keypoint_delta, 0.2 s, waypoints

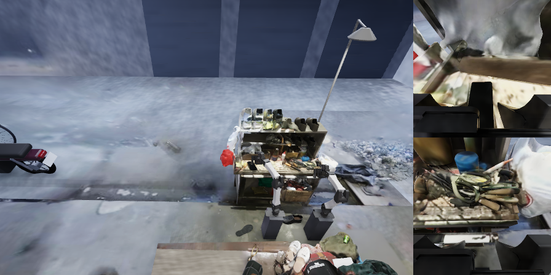R 1223 1653 1505, 2 69 73, 100 0 -3, 73. L 546 1596 1662, -28 58 77, 96 17 23, 74. Camera 1946, 0 59 81, 100 0 0

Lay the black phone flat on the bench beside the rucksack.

R500500500500500500500500500 L495503500506502498505503504
